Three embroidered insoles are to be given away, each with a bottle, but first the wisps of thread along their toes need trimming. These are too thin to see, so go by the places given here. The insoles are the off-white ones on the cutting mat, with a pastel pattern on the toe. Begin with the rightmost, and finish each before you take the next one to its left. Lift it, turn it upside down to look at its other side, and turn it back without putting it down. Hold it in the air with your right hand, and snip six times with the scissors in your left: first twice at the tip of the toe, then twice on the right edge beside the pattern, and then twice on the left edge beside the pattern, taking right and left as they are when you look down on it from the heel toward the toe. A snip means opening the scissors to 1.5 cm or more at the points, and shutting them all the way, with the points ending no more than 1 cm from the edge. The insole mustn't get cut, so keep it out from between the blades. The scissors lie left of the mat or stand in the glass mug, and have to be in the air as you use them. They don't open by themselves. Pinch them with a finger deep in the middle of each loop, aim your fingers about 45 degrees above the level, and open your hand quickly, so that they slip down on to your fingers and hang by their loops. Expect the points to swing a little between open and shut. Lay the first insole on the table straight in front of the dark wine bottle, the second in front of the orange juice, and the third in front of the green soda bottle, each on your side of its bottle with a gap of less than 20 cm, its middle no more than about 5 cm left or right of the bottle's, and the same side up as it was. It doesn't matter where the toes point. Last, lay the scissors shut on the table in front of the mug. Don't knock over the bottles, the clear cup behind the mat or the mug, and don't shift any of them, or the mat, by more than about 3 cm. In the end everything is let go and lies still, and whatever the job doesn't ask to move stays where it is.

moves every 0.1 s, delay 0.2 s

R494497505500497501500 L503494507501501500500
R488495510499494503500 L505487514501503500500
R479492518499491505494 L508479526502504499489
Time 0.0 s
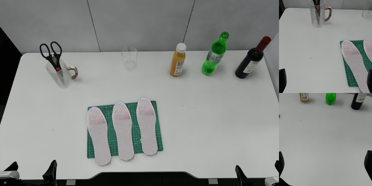C562 R578650271492548587599493513101 L424653276503558581600497498102

R473488524499489507494 L510473534503505498489
R469485527500488508500 L511470538504506498494
R477487520500491506500 L508477528504504498500
R476489520500492507495 L508479530504503498493
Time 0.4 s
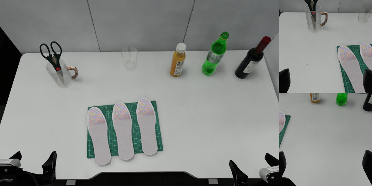C562 R571649278480550584597500523097 L427646284507558581600496494091

R473490523499491508495 L508480535504503498493
R468489527499490510500 L508478541504504498500
R476490522500493508500 L505481533504503498500
R475492523499494508495 L504483534504502498492
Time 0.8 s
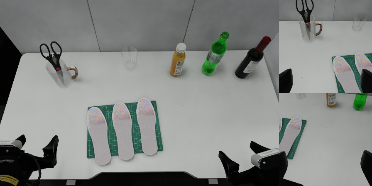C562 R564647284469550581595507532092 L429641292511556582599495490085

R472494526498495508495 L503485538504501498492
R468495530497495510500 L503484544504501498500
R476495524499497508500 L503486535504501498500
R478498524499498507494 L502489536504500498493
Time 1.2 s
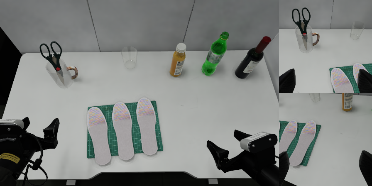C562 R555646291458549576590517539088 L430637303513554583599493489078

R474501526497498507494 L501491540504500498493
R470503530496498508500 L500492546504499498500
R477502524498499507500 L500492536504500498500
R477504523498501506495 L498495536504499498492
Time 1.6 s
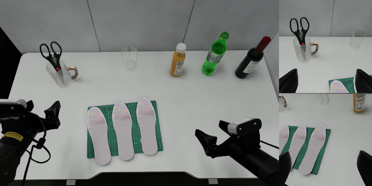C562 R546647300451549572587528540083 L431635317514551585599492489071

R474507523498501506495 L497498540503498499492
R470511526497502507500 L494499546504497499500
R478508521498502505500 L494498536503497499500
R476507518499502505500 L493501535503497499493
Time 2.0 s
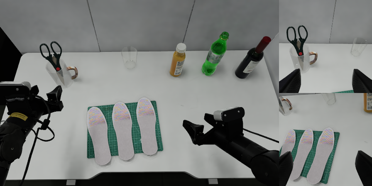C562 R538651308448549570585535539079 L431635329514550586599491490064

R471510517499501505500 L492505538503496499493
R465511517500502506500 L489507544504495500500
R474508514500502504500 L490505535503496500500
R475512511500503502500 L490507533503495500493
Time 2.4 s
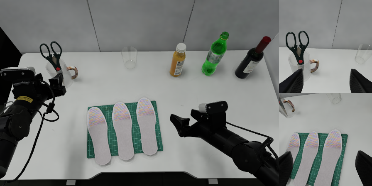C562 R529656313446549569583541537079 L429638341511549586599490492057

R473516510501504501500 L488510535503495501493
R468521509500505501500 L485514540503494501500
R477516508500505501500 L488511531503495501500
R481520506501506498500 L487513530503494501493
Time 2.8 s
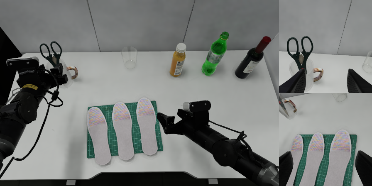C562 R520662315447548569583543534079 L427642351507548587600491497051

R481525503501506496500 L485516531503494501493
R478531502502507494500 L482521535502493502500
R484523502501506495500 L485516527502494502500
R488524499503506493500 L484517525502493502494
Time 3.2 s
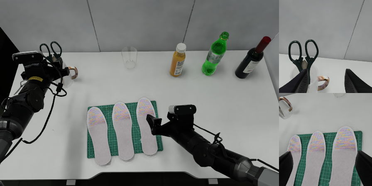C562 R514669316452550572586542529079 L424648360503547588600492501045

R490528496504506491500 L482521526502493503494
R490535493504507489500 L480526529502492503500
R494525496503505491500 L484519522502494503500
R498524494505506490500 L486515517502495502500
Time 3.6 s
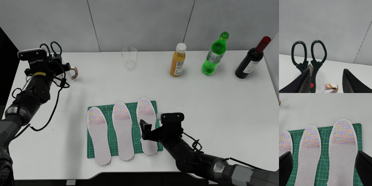C562 R509680314462553576592532523079 L419657369495547588600495508039

R500525491507506488500 L488511513502495502500
R501526490507506487500 L488511512501495502500
R502517494505504491500 L491507509501497502500
R504512495505503492500 L494502506
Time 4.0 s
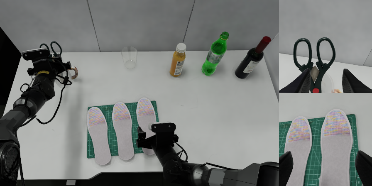C562 R508689310473554580596520519079 L416662373490546588599497513039

R505511495506503491500 L496499504
R505511494506503491500 L496498503
R505510494505503492500 L497499503
R504508496504502493500 L497499503
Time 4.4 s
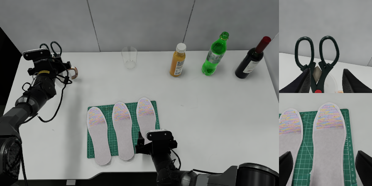C562 R509693308481552583598510516079 L416663374489546588599498513039

R503506497504501494500 L497499502
R503506497504501494500 L498499501
R504506496504501494500
R504506496504502494500
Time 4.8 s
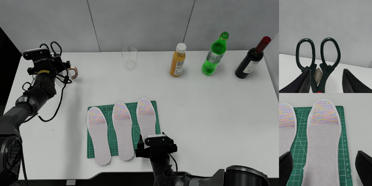C562 R510695306485551585599504515079 L415663375489545588599498514039

R504504497504501495500
R502501499503501497500
hold
hold
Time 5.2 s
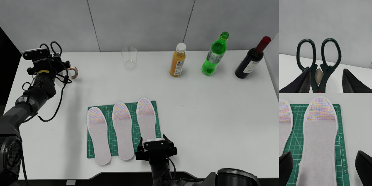C562 R510697305488549586599499514079 L415663375488545588599498514039

hold
hold
hold
hold
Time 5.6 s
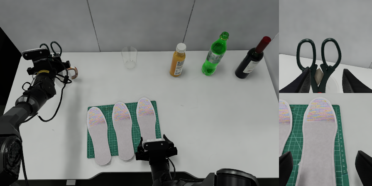C562 R510697305489548587599498513079 L415663375488545588599498514039

hold
hold
R493513502500499501500
R485525504500499502500
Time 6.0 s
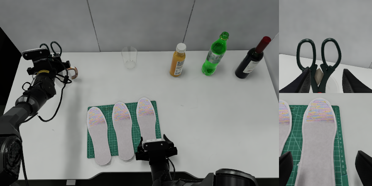C562 R510697305489548587599498513079 L415663375488545588599498514039

R486531503500499503500
R491529503
R496522502 L493504511499496501500
R497517502 L485508522498493501500
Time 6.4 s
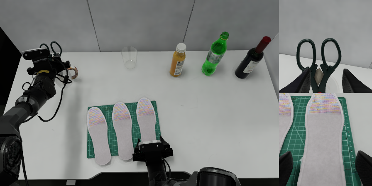C562 R507706305489548587599497514079 L415663375488545588599498514039

R498511501 L482513531498493502500
R498507501 L483517533498495502500
R499506500499500501495 L487517531499497501500
R500505500499500500495 L489515528
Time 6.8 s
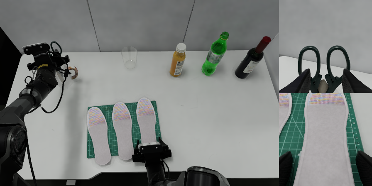C562 R507710306488547588599499514078 L411665383483546587598499520039

R500505499498500500460 L494510517499499500461
R500505499498499500460 L498505508499500500461
R501506499498499500460 L501503501499501499476
R501505498498499500460 L501502500499501499477
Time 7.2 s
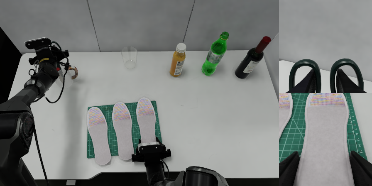C562 R506710306488546588599499514061 L408669391480546587597500522024

R501505498498500500460 L501503500499501499477
R502496499 L502494497502500501490
R501486499 L502485495505500502490
R500466501499499500490 L503466490512500504490
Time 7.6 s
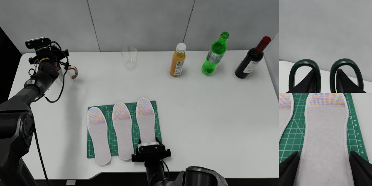C562 R506710306487546588599499515060 L408669391480546587598500522024

R499447504501498501490 L505446484519500506490
R498431513505497504490 L507431479524500507490
R499426518508497506490 L510424477527501508490
R502425520510497506490 L513425475528501508490
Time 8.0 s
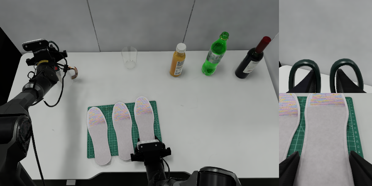C562 R505698307483547586598502518060 L407661387478534591597501523024

R505426520511496506490 L513428472528501508490
R509425519512496505490 L518432471528502507490
R512424518513496505490 L522434470527503507490
R517424515514497504490 L535438471524508505490
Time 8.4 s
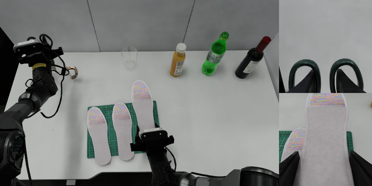C562 R505676312476538589597507523060 L410641379477507597597502523024

R520425513515497504490 L545441471521511503490
R525426511516498503490 L553444470518515501490
R528427509517499503490 L556446468517516501490
R532427506517500503490 L555448464516517500490
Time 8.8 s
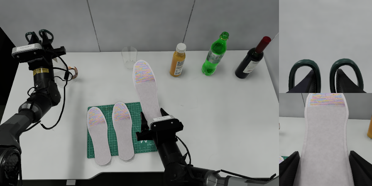C562 R509657316471527592596509527060 L419627372484488598599502516024

R535428504517500502490 L554450461516517500490
R534438501516501501490 L546456462515515499490
R532446499515502501490 L540461464514514499490
R530452498513502501490 L534465466512513498490
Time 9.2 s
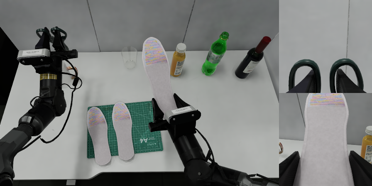C562 R519634318469509595595507530060 L438612361504473596600500496024

R523464498510502501490 L524473474510509499490
R524465497510502500490 L523474472510509498490
R527463495511503500490 L524473468510510498490
R532458494512503501490 L527470463511512498490
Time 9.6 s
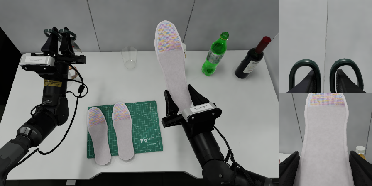C562 R526623317470499595595505530060 L446605354514465593599500485024

R526466496510503501490 L520474470510509498490
R527468494510503500490 L519475468510509498490
R529466492511504500490 L520476464510511497490
R534462490512505500490 L523473458511513497490
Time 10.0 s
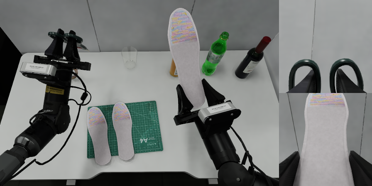C562 R533614315471490595596503529060 L453599345522458588597499475024

R527469492510504500490 L517477467509510497490
R529470491510505500490 L516478465510510497490
R531469489511505500490 L516478462510511497490
R536466486512505500490 L519476455511513497490
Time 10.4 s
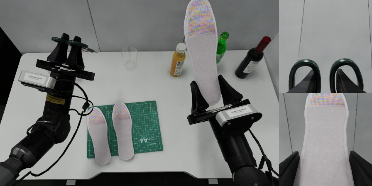C562 R539606313474482595596500527060 L458594337530452583594499466024

R529473489510505500490 L514480464509510497490
R522479491508504500490 L511482465509510497490
R517485493506503500490 L508484466508509497490
R517486493505503500490 L508484465508510497490
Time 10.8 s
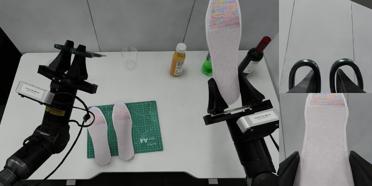C562 R547598310477473593597497524060 L464589326538445575589500455024

R515487494505503500490 L507484468508509497490
R514488494504503500490 L506486472507508497490
R512489495504503500490 L504489477506506497490
R511491496501500509490 L503491480505505497490
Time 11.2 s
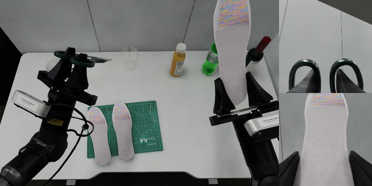C562 R550596308478470593597496522060 L466586318543441568585502447024

R509492497499498516490 L502492482505504497490
R509492497497496522490 L501492482504504498490
R509492497497495523490 L501492482504504498490
R509493497497495523490 L501492482504504498490
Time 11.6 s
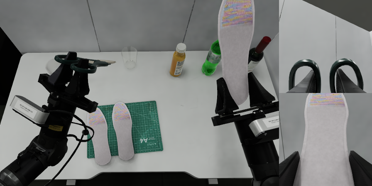C562 R550596308479469593597507525060 L467585315545438565583502444024

R508493497497495523490 L502493483504504498490
R508493497493491537490 L501494486504504498490
R508493497490487551490 L499494489503503498490
R508493497487483562490 L499495490503502498531
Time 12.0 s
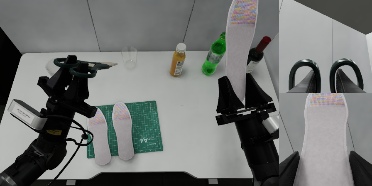C562 R550596308480469593591530530060 L468584312546437563582502442024

R507493497486482566490 L498495491503501498531
R507492497486481566490 L498496492503501499525
R508492497487482566490 L498495492503501499506
R507491496487482566490 L498496494
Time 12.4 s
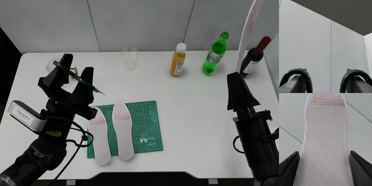C562 R551598309484472595538587532060 L468583311546436561581502441053

R508491496487482566490 L499498496
R508491496487482566490 L500499498500501499460
R508491496487482566490 L500500499500500500460
R508491497487482566490 L500500500500500500468
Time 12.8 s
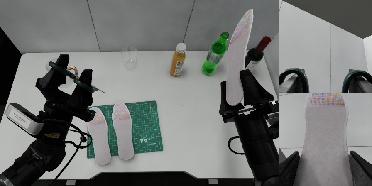C562 R549598308483475595463591517060 L467582310546434560581503441040

R508492497487482566490 L500501501500500500481
R508492497487482566490 L500501501499500500481
R508492497486482566490 L500501501499500500481
R508492497491489545490
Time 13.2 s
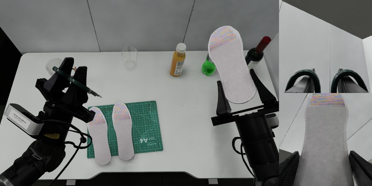C562 R548598308481478596414551495060 L467582309546434560581503441027

R509492497497495525490
R509492497501500510490
R510492497502501505490
R510492497502502503490
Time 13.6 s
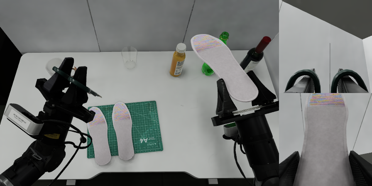C562 R548598308479479595402506479060 L467582309546434560581502441027

R510492497502502502490
R507493498502502502490
R506495499
R504496499
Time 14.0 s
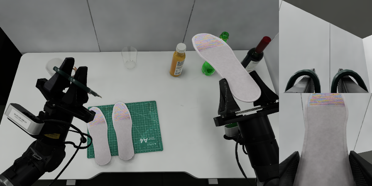C562 R549597307479478595402504480060 L467582310546435560580502441027

R502497499
R501498500
hold
hold
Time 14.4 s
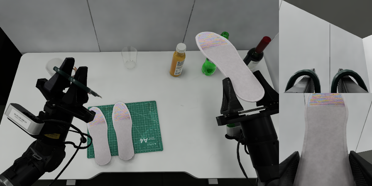C562 R550596307481477595402504482060 L467582310546435560580502441027

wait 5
R500500500505506479490 L501501502500500500524
R500500499510513458490 L502503503499500501524
R499500500514518442490 L503507507498499502518
R499500500515520436490 L505511511497499503500
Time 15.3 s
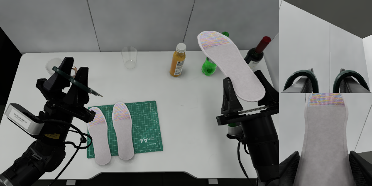C562 R550596307482476596403521488060 L467582310546435560580502441047

R499501500514520435490 L506515515495499503500
R498501500514520434490 L506518518494499504500
R498502500514520434490 L505516516495498504460
R497502499514520434490 L504514513496499503460
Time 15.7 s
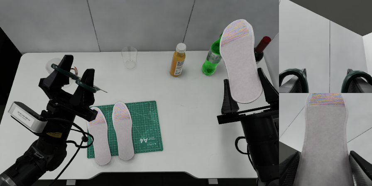C562 R552595308486473595434574511060 L469584311547437562580502441049

R497502499514519434490 L503510509497499502472
R498502500514520434490 L502507507498499501482
R500501500515521434490 L502505505499499501482
R500501500515521434490 L501505505499499501482
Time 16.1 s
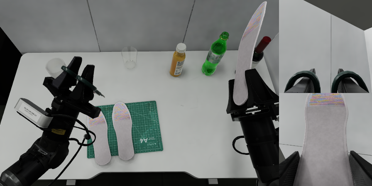C562 R552595308486470594514594532060 L470587314548440564581502441027

R500501500515521434490 L501505505499499501524
R500502500515521435490 L501504505499499501524
R500502500515521435490 L500503504499499501518
R499503500515521434490 L500501502
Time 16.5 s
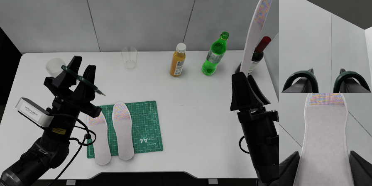C562 R553594307484466593579552533060 L470588315548441565581502441047

R495506503512515452490
R490509507509508471490
R479518512507501484490 L500500500500500500460
R471527517507498486490 L500500500500500500460
